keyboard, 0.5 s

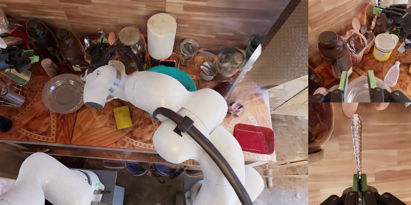R -225 862 651, -1 15 99, -100 -2 -1, 8. L -479 790 520, 61 56 56, 68 0 -73, 35. Camera 1150, 1 93 37, 100 -1 0

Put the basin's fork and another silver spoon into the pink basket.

R> a1 f1 x8 L> x1
